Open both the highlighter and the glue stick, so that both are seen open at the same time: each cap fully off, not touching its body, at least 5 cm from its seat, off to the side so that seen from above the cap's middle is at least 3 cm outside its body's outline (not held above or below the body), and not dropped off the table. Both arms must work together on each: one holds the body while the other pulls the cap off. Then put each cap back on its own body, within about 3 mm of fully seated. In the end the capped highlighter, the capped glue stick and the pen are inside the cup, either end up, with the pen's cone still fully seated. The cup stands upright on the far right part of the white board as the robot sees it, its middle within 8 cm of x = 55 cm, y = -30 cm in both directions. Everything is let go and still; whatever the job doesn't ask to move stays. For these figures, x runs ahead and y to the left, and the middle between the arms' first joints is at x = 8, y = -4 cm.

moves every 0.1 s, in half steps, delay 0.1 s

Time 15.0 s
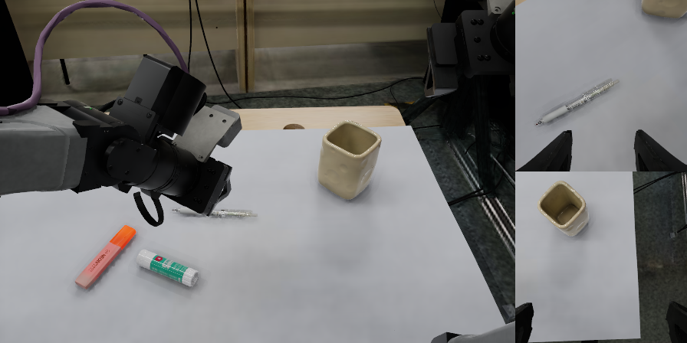C545 R562572350502589546600497501090 L484617353533578553585500447040

L443512475506498494500
L445512477508500494505
L441516475508500494505
L430526466506498494500
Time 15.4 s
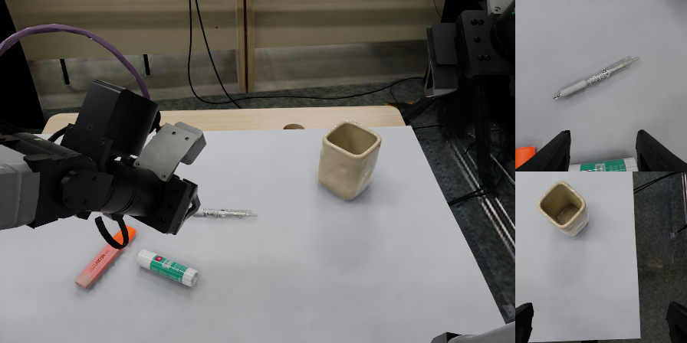C545 R562572350502589546600497501090 L473621349532577555587500450044

L445520473506500496500
L449520473506502494500
L447524471506504494500
L434532465506502494500
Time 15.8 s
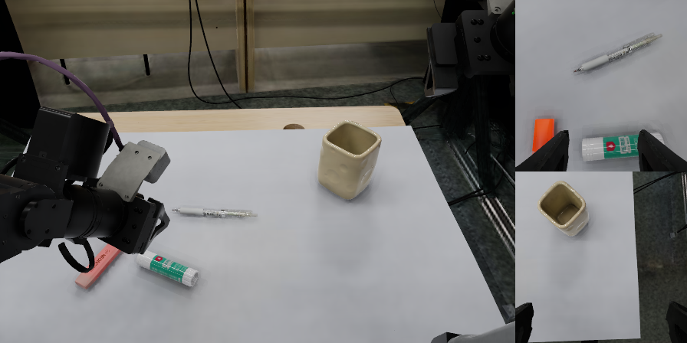C545 R562572350502589546600497501090 L462625345530576557589499454044

L457522472506504496500
L459524470506506496500
L456528468506508496500
L450532465504504496500
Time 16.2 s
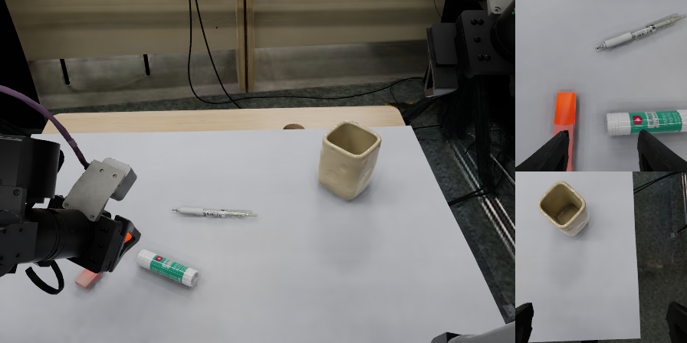C545 R562572350502589546600497501090 L450629341528575560591499458044

L460530466504506496500
L474524469504510496500
L477524471504510496500
L483520473502510496500
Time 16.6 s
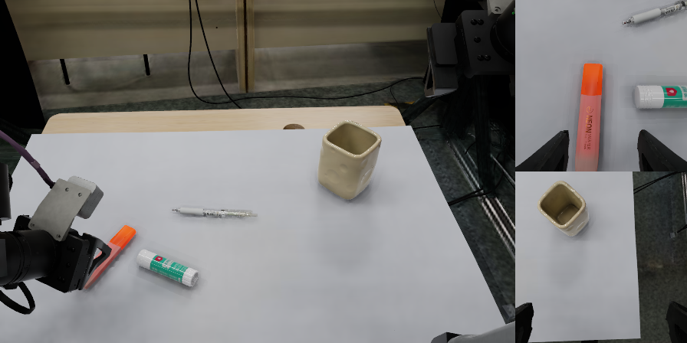C545 R562572350502589546600497501090 L442632338527574562592500460044

L495516478502512496500
L499516478502510494500
L501516480502508494500
L499518478500506494500
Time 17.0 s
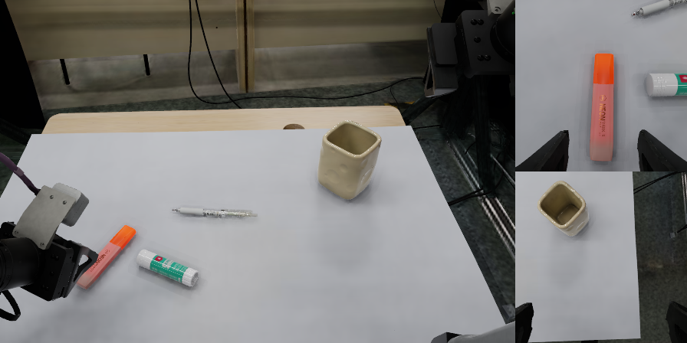C545 R562572350502589546600497501090 L439633337527573563591501459045

L501516480500506494500
L501516480500506494500
L501516480500506494500
L505514482500506494500
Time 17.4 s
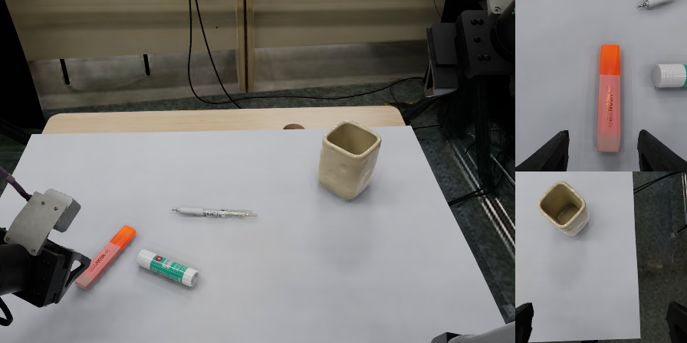C545 R562572350502589546600497501090 L436634336527573562591501459045

L509512484500506494500
L515510487502506494500
L515508487500504494500
L513508489502502494500
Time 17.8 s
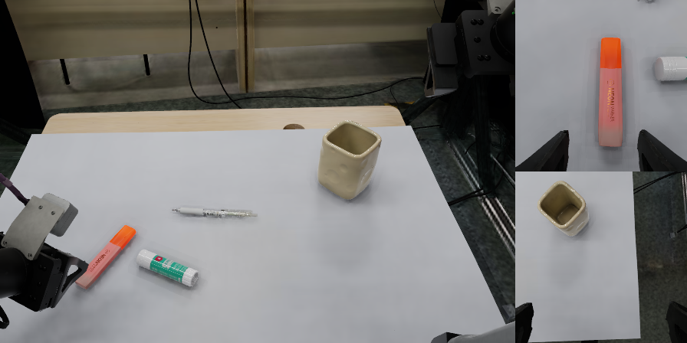C545 R562572350502589546600497501090 L437635335529574561591500458045

L513506489502502494500
L510504491
L504500496
hold
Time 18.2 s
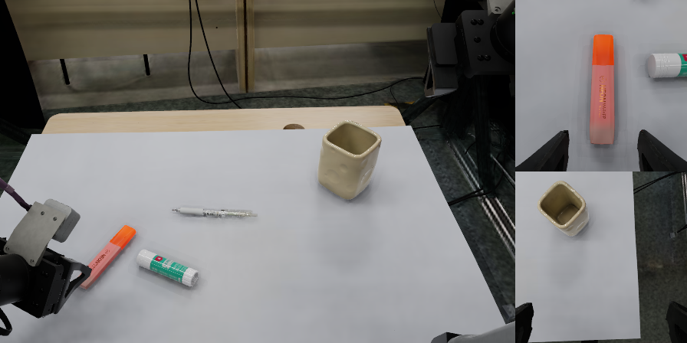C545 R562572350502589546600497501090 L438636334531572562590499457045

hold
hold
hold
hold
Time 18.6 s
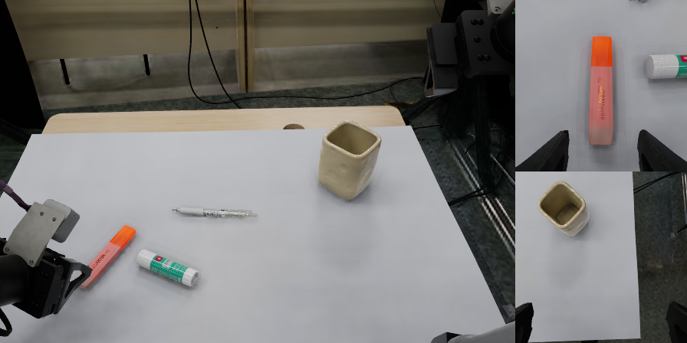C545 R562572350502589546600497501090 L438636334531572562590498457045

hold
L500520506
L501534510498502500500
L499534512
L497526520
L495514526510502506500
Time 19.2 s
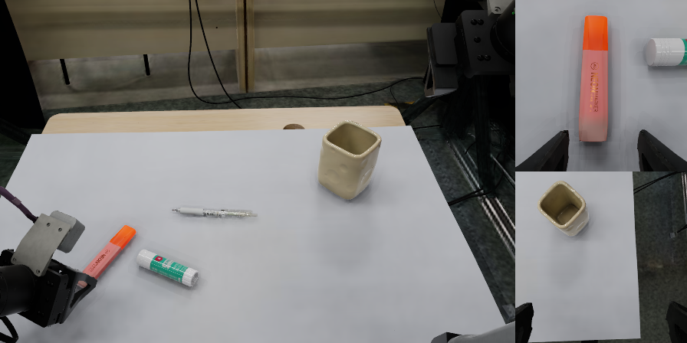C545 R562572350502589546600497501090 L439643333533574558590494457045

L495512528512502507500
L493512524510500505500
L493506520508500504500
L495504520508500504500
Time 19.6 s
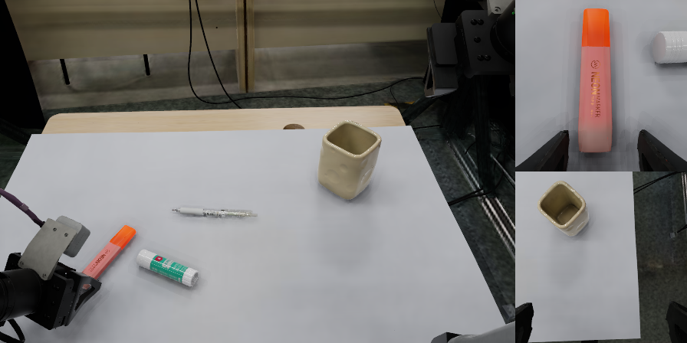C545 R562572350502589546600497501090 L439646335533573559589496455045

L497506520506500504500
L499510516
L497508514
L495504514506496504500
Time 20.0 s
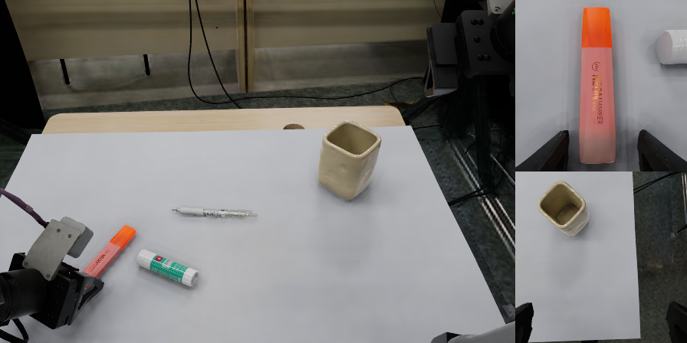C545 R562572350502589546600497501090 L439647336534573559589496454045

L493500512504496504500
L495500510
L494500510
L494500508
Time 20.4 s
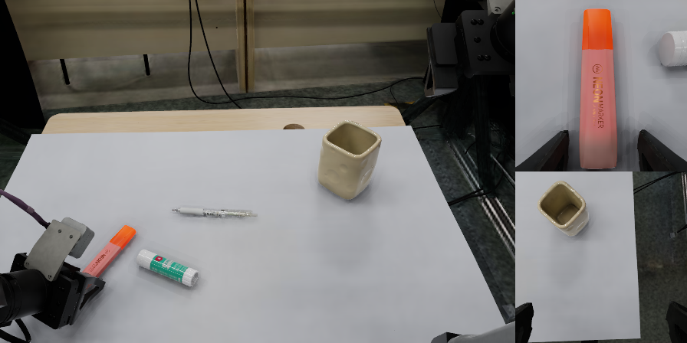C545 R562572350502589546600497501090 L440647336534572561589497454045

L494500508
L494500506
L496500504
L496500504
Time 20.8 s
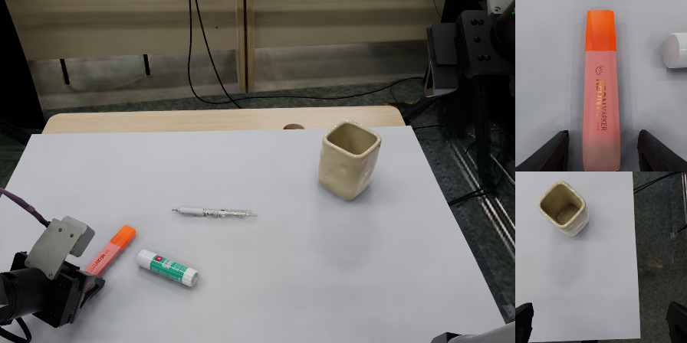C545 R562572350502589546600497501090 L439648337532573561590498455045

L498498504
hold
hold
hold
